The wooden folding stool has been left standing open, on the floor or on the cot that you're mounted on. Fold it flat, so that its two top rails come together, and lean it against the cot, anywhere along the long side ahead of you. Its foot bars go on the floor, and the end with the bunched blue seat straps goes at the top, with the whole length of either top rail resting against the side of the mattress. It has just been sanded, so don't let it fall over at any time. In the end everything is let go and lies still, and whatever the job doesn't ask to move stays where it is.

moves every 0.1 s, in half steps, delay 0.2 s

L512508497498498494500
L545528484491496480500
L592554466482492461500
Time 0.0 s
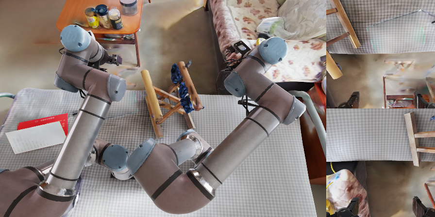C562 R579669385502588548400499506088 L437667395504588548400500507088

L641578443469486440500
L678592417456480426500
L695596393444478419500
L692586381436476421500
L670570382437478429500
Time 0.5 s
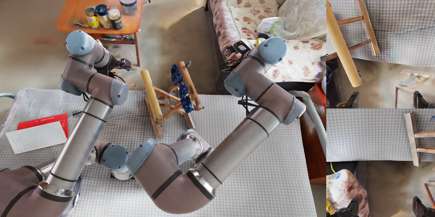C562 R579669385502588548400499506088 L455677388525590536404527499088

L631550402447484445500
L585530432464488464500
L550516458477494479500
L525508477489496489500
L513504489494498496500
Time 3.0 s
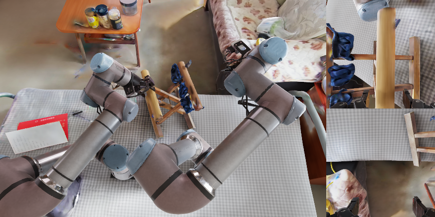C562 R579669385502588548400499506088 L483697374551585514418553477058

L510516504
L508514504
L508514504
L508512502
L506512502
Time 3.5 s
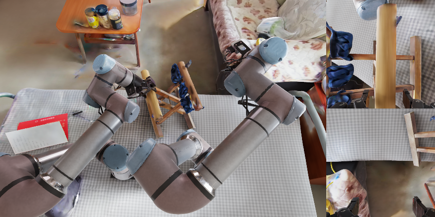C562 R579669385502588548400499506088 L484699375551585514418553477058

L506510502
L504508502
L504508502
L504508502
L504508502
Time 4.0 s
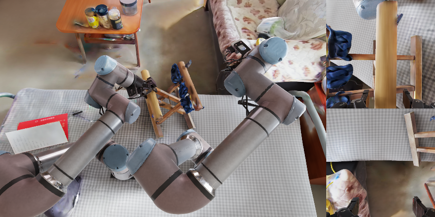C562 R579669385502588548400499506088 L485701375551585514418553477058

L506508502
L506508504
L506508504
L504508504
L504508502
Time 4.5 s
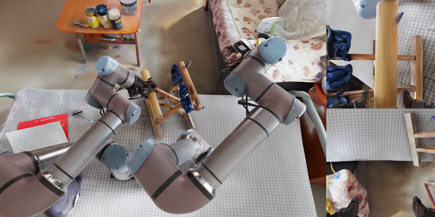C562 R579669385502588548400499506088 L486702375551585514418553477058

L504508502
L504506502
L502504502500500500460
L502502502500500500460
L502502502500500500460
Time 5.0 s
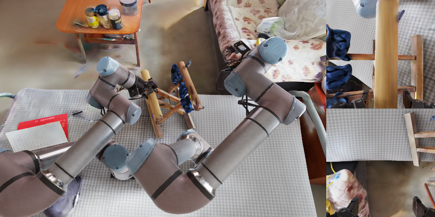C562 R579669385502588548400499506088 L486703375551585514418553477058

hold
L500502500500500500460
L500502500500500500464
L498504500500500502467
L498504500500500502467
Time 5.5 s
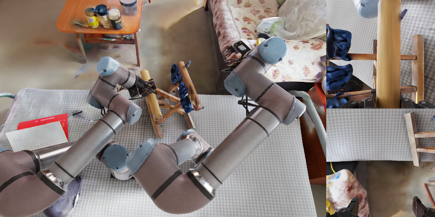C562 R579669385502588548400499506088 L487703376552584514419554478033

L498504500500500502467
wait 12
L506496502
L516490505
L528482507
L539472512
L545470514
L547470514
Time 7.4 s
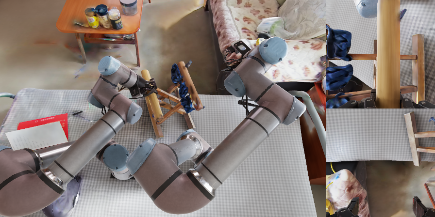C562 R579669385502588548400499506088 L489702376551585514418553477033

L543474512
L543476512
L543478514
L541480514
L537472512
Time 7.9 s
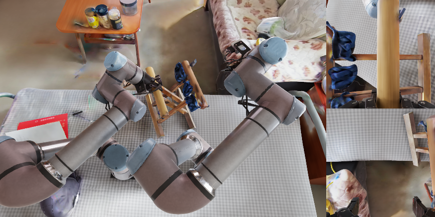C562 R579669385502588548400499506088 L495698378551585514418553477031

L533462512
L526438507
L518414507500500502490
L510396504500500504490
L506388502498500506490
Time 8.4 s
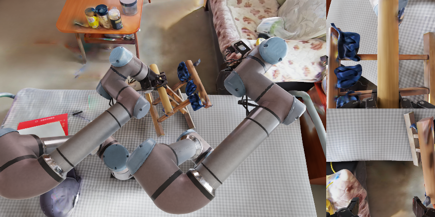C562 R579669385502588548400499506088 L500693379550585514418552477030

L504400502498500506490
L502416502498500506490
L502440502
L502462502
L502476502
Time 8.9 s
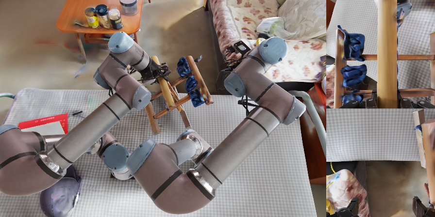C562 R579669385502588548400499506088 L500679379548587513416549477030

L502486502
L502490502
L502492500
L502494500
L500494500
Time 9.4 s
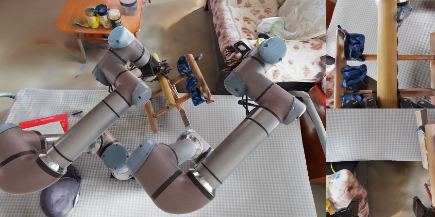C562 R579669385502588548400499506088 L500677379547587512416549476030

L500496502
L500496502
L502496510502496500490
L502500532500486502490
L505506568500472504490
L509512611498454506490
L506520654498434506490
L505530692498418506490
L497540722498404506490
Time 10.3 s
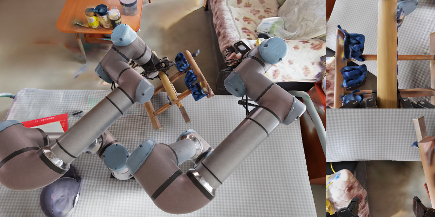C562 R579669385502588548400499506088 L501678388543589518419546465030

L488550744500396504490
L478560755502390502490
L478548697502416502490
L470552695504416500490
L463556688506418498490
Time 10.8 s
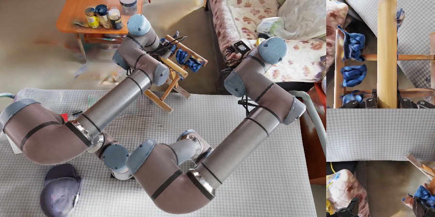C562 R579669385502588548400499506088 L500685422526590535445543429030

L457562690508416496490
L453564680510418496490
L454558654510430496490
L464544616510446496490
L474528577508466496490
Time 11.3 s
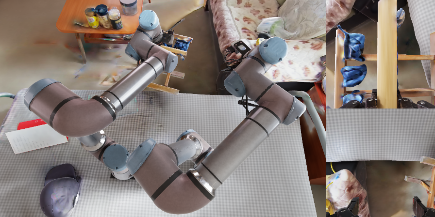C562 R579669385502588548400499506088 L494694449510589545479546414030

L486514545506480498490
L493506524504490498490
L495500514
L498498508
L498496506
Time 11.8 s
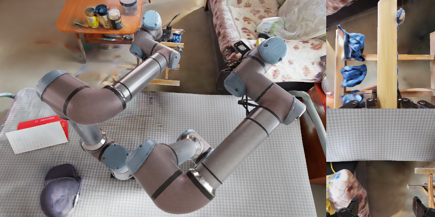C562 R579669385502588548400499506088 L491698458504588548492548413030

L500496504
L500496504
L500496504
L500496502
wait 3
L500510502
L500522500
L500534500
L498546496
L498550494502500500490
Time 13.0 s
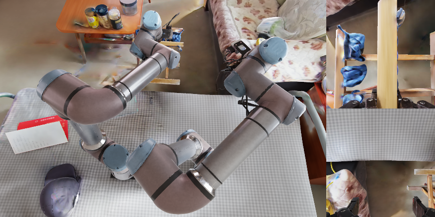C562 R579669385502588548400499506088 L491699459504587549493549413030

L498552494
L500550494
L500550490
L501548488502500500490
L499550484
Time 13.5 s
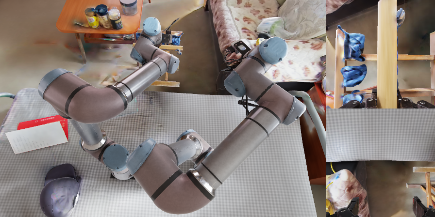C562 R579669385502588548400499506088 L491706458504586550493550414030

L499550482
L499550482502500500490
L499550482
L499540484
L499536478
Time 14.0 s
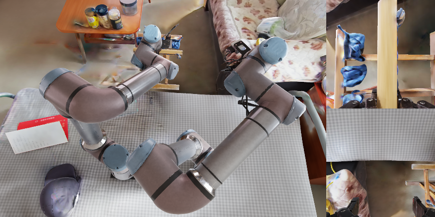C562 R579669385502588548400499506088 L491713456504586551493551414030

L497532472
L498530466
L496526462
L498524462
L496500454496500500490
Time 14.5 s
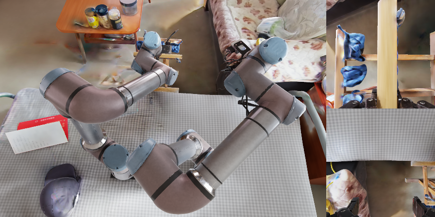C562 R579669385502588548400499506088 L491718452504586551493551414030

L497478448492500502490
L495448444486500501490
L495430440478500503490
L495418438474500503490
L495412438470500503490
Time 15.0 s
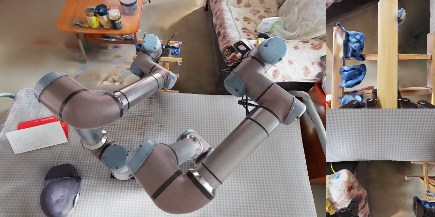C562 R579669385502588548400499506088 L490715445504588548493548413030

L495422438470500503490
L495430440472500503490
L495440442474500501490
L495446444476500501490
L495454448480500501490
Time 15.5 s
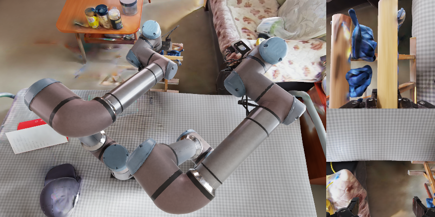C562 R579669385502588548400499506088 L490704437502594535493535406030

L494460452482500501490
L496472464486500501490
L497482476492500502490
L499490486
L500496492
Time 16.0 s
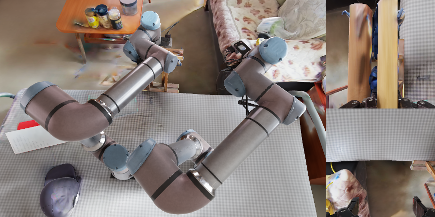C562 R579669385502588548400499506088 L489698430502597526493526404030

L500498494
L500500496
L500500496
hold
L502504500
L508520510
L515546525502502500490
L524578543506502498490
L531612560508502498490
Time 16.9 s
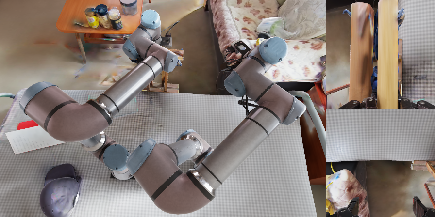C562 R579669385502588548400499506088 L489698430502597525493525404030

L533642570512502499490
L532668576514500499490
L530688574516500499490
L525704569516500499490
L515712559518500499490
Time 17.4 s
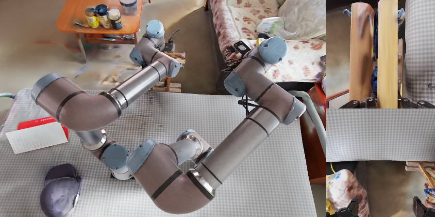C562 R579669385502588548400499506087 L494717440503595531492531405030

L506714546518500499490
L494710532518500499490
L485698519518500499490
L476684507518500499490
L470666497516500499490
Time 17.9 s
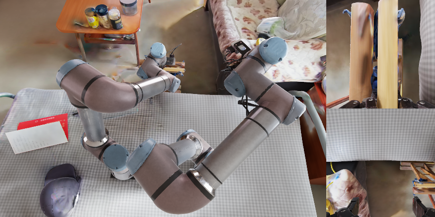C562 R579669385502588548400499506087 L496748448504592539493540408030

L467644488516500501490
L467620482514500501490
L469594482510500500490
L477568485508500500490
L485544489
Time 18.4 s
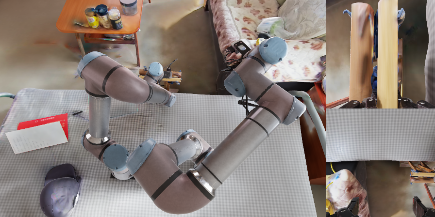C562 R579669385502588548400499506087 L492770447504588547493547412030

L490526494
L494514496
L496508496
L496504498
hold
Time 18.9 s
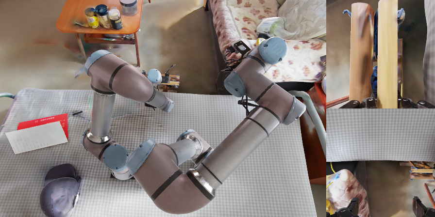C562 R579669385502588548400499506087 L490775446504587549493549413030

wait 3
L500500500
L500502500
L500504500
L500506500
L500508500
L502508500
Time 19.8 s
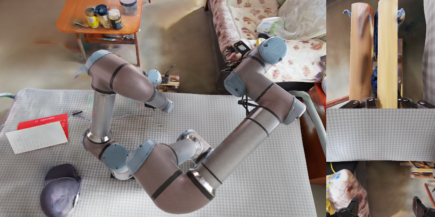C562 R579669385502588548400499506087 L490776446504587549493549413030

L502508502
L502506500
L502506500
L502506502
L502508502
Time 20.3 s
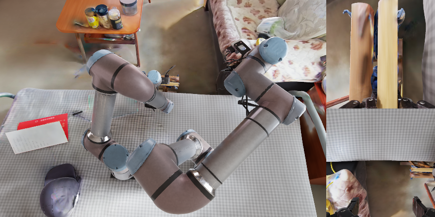C562 R579669385502588548400499506087 L490777446504587549493549413030

L502508502
L502508500
L500500500
L500500500
hold
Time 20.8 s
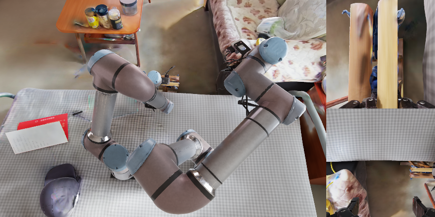C562 R579669385502588548400499506087 L490778446504587549493549413030

hold
L500500500500500500514
L502500500500500500508
L502500500500500500508
L502500500500500500508
L502500500500500500508
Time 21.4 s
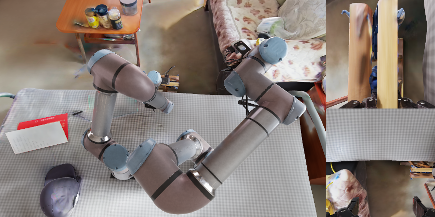C562 R579669385502588548400499506087 L490778446504587549493549413030

hold
hold
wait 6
L499498488490500502500
L497494474480500501500
L496490464470500503500
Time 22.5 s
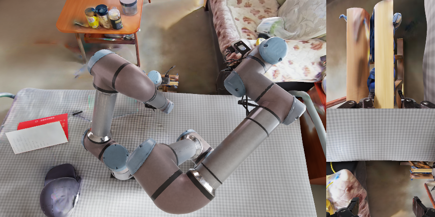C562 R579669385502588548400499506087 L490778446503587549493549413037

L496486456464500502500
L496488460468500502500
L496486458468500502500
L496484458472500501500
L496486462476500501500
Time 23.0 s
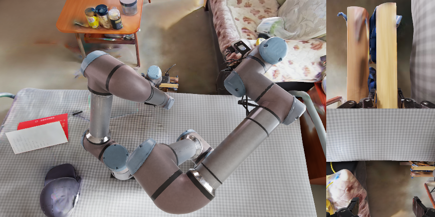C562 R579669385502588548400499506087 L490777440502594534492534406037

L496478462480500501500
L496472462482500501500
L498448466488500501500
L497428470492500500500
L499392478
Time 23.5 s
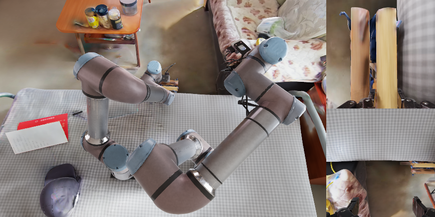C562 R579669385502588548400499506087 L489775435501597524492524403037

L501364484
L500358490498500500540
L500360494500500500540
L500396496500500500540
L500432498500500500540
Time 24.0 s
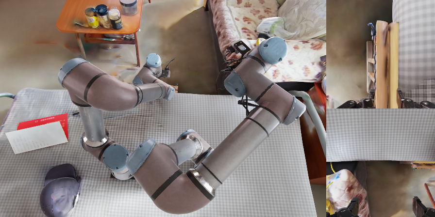C562 R579669385502588548400499506087 L489757432501598521492521403037

L500462498500500500540
L500480500500500500527
L500490500500500500513
L500494500500500500510
L500496500500500500505
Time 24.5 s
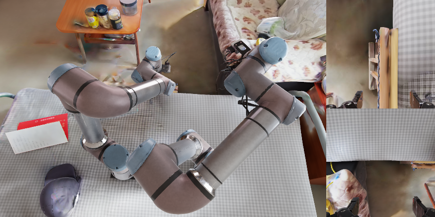C562 R579669385502588548400499506087 L489749431501598521492521403080

hold
hold
hold
hold
hold
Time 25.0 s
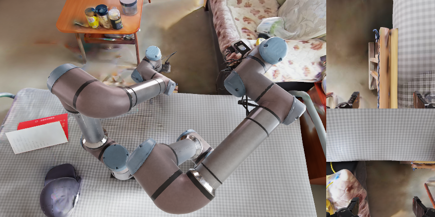C562 R579669385502588548400499506087 L489748431501598521492521403087

hold
hold
hold
hold
hold
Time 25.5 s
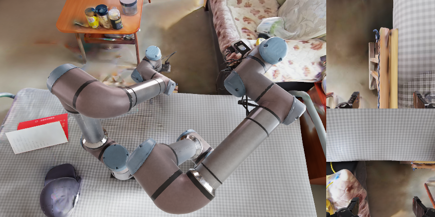C562 R579669385502588548400499506087 L489748431501598521492521403087

hold
hold
hold
hold
hold
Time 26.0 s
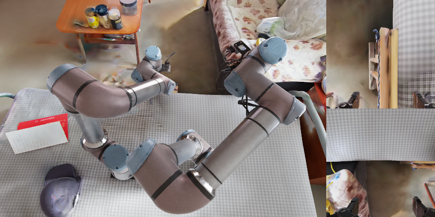C562 R579669385502588548400499506087 L489748431501598521492521403087

done
